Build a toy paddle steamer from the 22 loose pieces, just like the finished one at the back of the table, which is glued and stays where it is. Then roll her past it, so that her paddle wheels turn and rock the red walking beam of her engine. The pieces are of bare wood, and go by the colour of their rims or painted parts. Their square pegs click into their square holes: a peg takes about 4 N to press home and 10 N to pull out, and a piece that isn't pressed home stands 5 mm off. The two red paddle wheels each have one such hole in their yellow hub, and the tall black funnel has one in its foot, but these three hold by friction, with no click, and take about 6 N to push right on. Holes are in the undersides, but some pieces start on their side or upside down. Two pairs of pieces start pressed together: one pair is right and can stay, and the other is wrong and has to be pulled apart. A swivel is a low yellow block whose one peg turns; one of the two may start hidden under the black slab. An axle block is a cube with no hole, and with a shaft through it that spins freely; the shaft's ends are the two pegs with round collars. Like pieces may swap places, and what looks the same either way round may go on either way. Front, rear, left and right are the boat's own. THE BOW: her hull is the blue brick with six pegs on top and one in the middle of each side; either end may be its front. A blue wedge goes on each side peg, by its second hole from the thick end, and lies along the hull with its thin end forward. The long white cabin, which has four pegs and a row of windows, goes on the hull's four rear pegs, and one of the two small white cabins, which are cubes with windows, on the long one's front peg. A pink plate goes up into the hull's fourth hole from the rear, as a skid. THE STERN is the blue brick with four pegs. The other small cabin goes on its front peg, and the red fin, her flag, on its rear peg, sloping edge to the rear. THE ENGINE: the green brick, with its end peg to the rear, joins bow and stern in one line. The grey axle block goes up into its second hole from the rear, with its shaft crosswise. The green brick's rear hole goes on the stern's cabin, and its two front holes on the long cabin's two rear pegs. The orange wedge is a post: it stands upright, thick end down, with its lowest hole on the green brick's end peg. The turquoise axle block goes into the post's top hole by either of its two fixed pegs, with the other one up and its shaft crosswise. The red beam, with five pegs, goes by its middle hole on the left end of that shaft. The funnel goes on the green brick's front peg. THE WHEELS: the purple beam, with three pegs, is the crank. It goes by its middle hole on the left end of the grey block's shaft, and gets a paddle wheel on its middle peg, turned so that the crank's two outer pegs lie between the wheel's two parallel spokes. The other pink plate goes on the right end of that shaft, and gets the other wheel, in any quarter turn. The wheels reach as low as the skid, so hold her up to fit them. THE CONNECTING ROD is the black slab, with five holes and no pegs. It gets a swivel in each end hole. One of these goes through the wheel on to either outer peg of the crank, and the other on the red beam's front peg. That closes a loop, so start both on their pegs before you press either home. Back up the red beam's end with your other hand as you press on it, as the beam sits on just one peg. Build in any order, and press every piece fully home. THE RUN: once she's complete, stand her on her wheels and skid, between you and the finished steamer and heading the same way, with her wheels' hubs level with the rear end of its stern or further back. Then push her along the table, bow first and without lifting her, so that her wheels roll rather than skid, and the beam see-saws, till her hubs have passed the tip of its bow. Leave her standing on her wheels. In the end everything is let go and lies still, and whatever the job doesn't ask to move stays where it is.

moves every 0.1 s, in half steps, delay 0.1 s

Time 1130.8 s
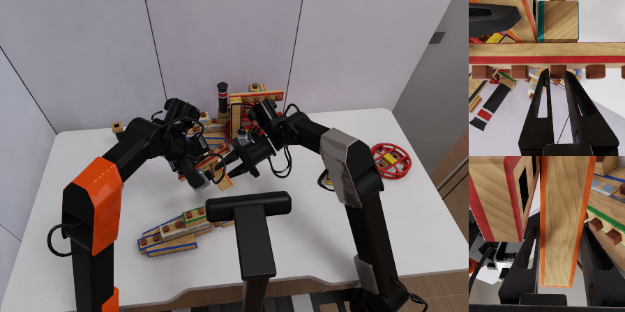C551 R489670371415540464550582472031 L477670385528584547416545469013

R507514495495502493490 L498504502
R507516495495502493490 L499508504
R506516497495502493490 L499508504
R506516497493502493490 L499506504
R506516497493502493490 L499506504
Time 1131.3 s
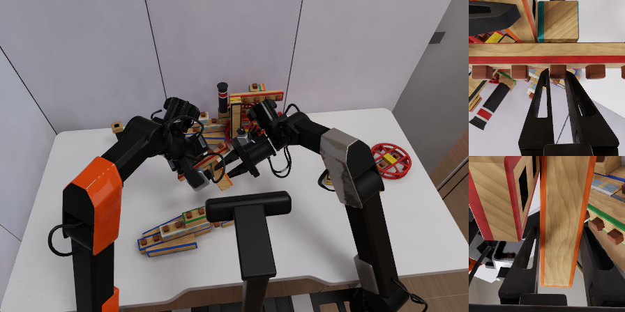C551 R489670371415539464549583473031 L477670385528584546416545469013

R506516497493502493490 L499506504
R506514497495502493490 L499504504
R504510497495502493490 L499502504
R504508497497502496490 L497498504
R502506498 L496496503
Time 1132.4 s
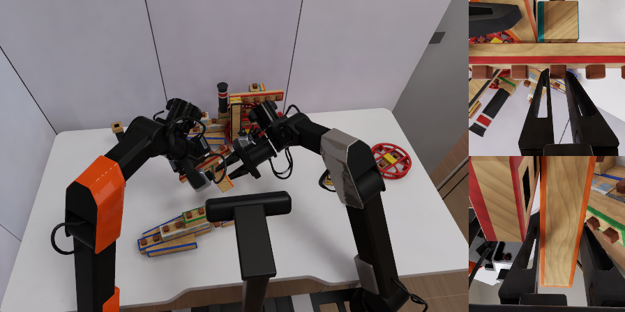C551 R489671370416541465551581472031 L478672385528585544416544469013

L498496502
L500500500498496502490
L504504499494492503490
L504506499494494503490
R500504502 L506508501
L504506501
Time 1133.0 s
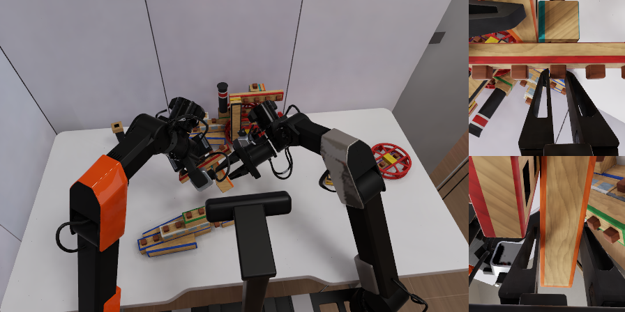C551 R489671370416541464551581472031 L478671384525586544416542466013

L504504501
L504502501
L504502501
L502504500
hold
hold
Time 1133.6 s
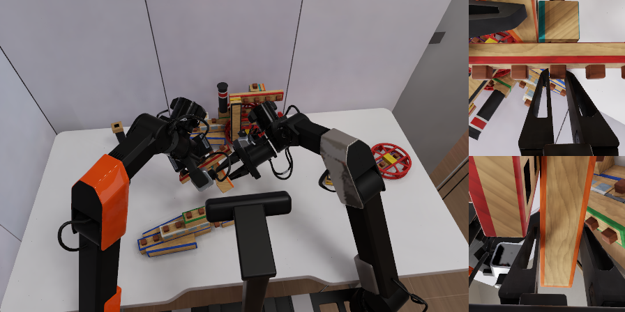C551 R489672370416541464552581471031 L478672384525587543416542465013

hold
L502500500500500500517
L502500500500500500517
L500500500500500500513
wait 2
L500496498
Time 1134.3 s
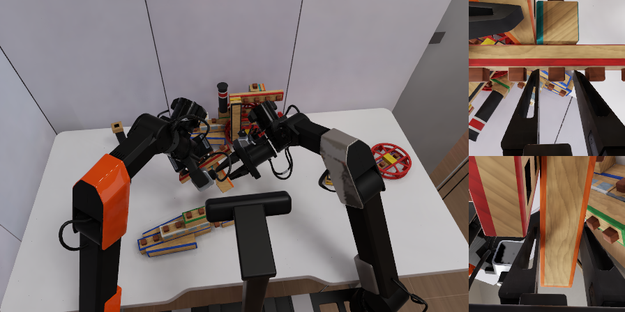C551 R489671370416541464551581471031 L478673385524587543416541464029

hold
L494474487
L485452478
L483442476
L487446478
L494470487
L499486496
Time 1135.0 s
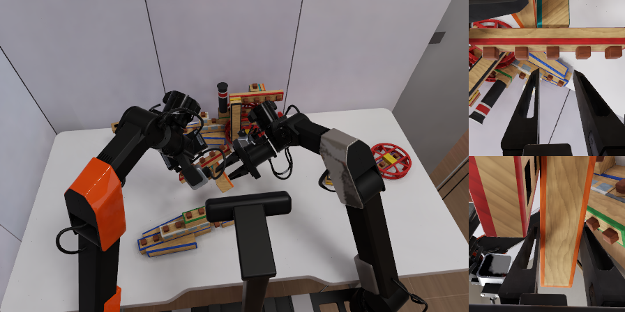C551 R489671370416541464551581471031 L476664380524587543416541465029

hold
hold
hold
hold
L494494483495490489525
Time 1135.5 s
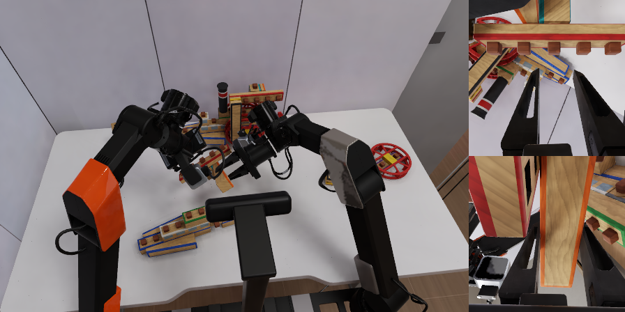C551 R489671370416541464551581471031 L475663380525587543416541465029

L490488466489480478525
L480480435482468467513
L473472414479460459500
L467478397476456454500
L464482392474452454500
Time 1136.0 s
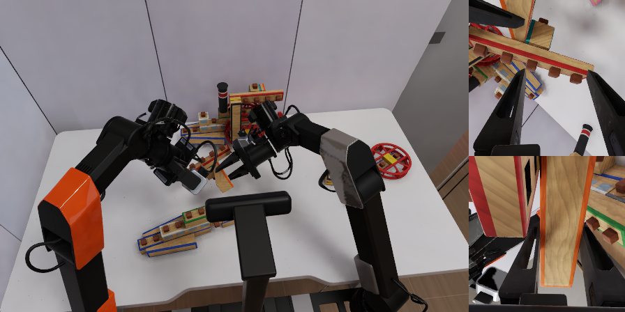C551 R489671370416541464551581471031 L474663367536587534441550436053

L462500406471452456500
L464512421469454456500
L465530445465454457500
L464540463465454457500
L464548479463454457500
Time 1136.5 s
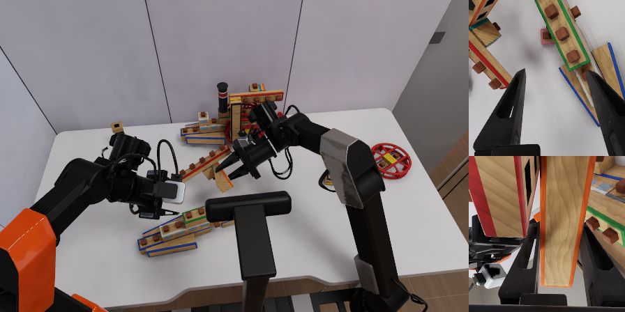C551 R489671370416541464551581471031 L468668349556578526493536407053

L464552485463454459500
L469548490468460464500
L477544489472466466500
L497536496484480482500
L514534504495492495500
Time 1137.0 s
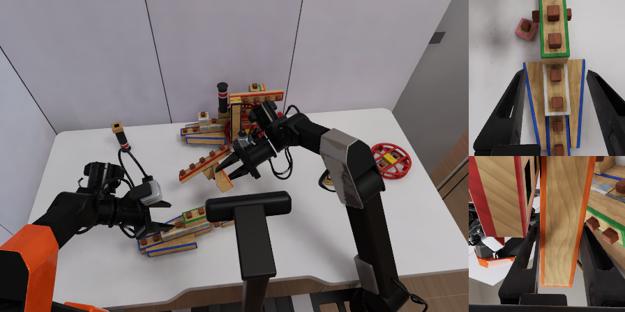C551 R489671370416541464551581471031 L462679346572565526533502405053

L518516504
L508508499
L500504498
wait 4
L509510505
L519518509
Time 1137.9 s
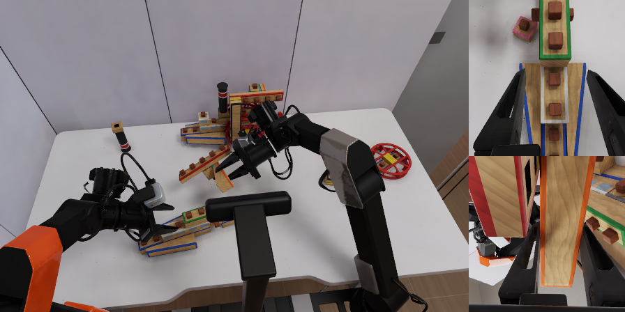C551 R489671370416541464551581471031 L464682346572564528535501406053

L523524507
L522524505
L522522505
L524522505
L522520505
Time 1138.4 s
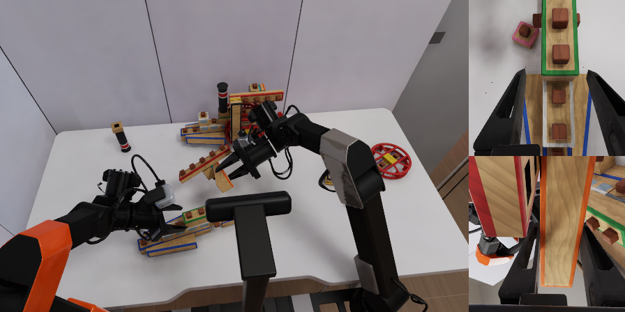C551 R489671370416541464551581471031 L469687349572563528535502406053

L520520503
L512512502
L504506499
hold
hold
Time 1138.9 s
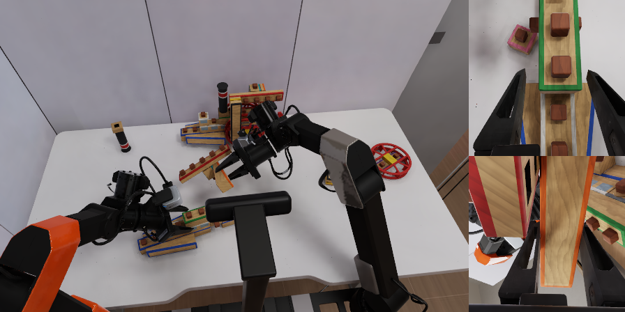C551 R489671370416541464551581471031 L472689349572564527534501406053

hold
L500500500498500500460
L500500500498500500460
L500500500500500500462
L500500500500500500470
L500500500500500500470
